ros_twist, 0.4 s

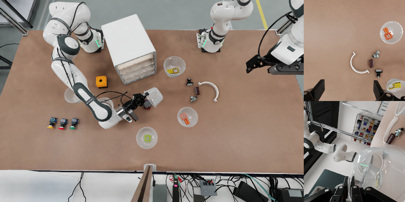R 510 -17 169, -58 81 9, 23 27 -94, 8. L 519 492 485, 0 3 -100, -1 -100 -3, 89. Camera 844 38 1050, -31 -2 -95, -1 100 -2

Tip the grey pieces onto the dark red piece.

right_twist: {linear: {x: -0.002, y: 0.000, z: 0.000}, angular: {x: 0.00, y: 0.00, z: 0.00}}
right_gripper: {position: 0.008}
left_twist: {linear: {x: 0.000, y: 0.000, z: 0.000}, angular: {x: 0.00, y: 0.00, z: 0.00}}
left_gripper: {position: 0.089}
